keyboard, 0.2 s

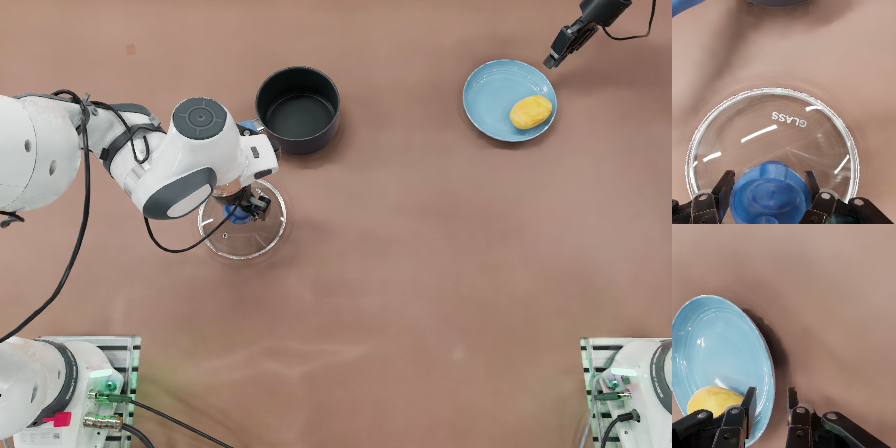R 453 988 695, -41 86 -30, 70 51 51, 27. L -193 983 360, -2 100 1, 92 2 -40, 60. Camera 1049, -1 95 32, 100 1 0

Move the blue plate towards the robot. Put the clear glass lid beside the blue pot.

R> a7 f11 s8 x1 L> d1 f10 w1 x40
